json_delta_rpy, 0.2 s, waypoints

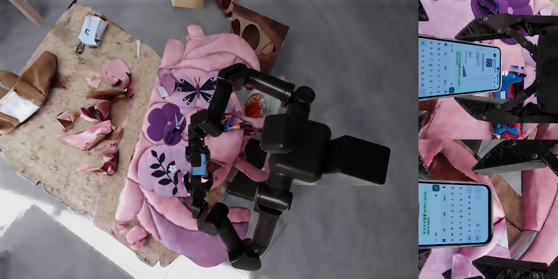R 368 158 252, -15 36 -92, 94 35 -1, 77. L 350 212 264, 24 -65 -72, -93 -36 2, 96. Camera 275 256 1536, 6 -17 -98, -95 -31 0

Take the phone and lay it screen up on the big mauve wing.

{"right": {"position": {"x": 0.2, "y": -0.2, "z": 0.1}, "grip": 0.34}, "left": {"position": {"x": 1.3, "y": -5.0, "z": -4.3}, "rotation": {"roll": -0.4, "pitch": -0.2, "yaw": -0.1}, "grip": 0.54}}
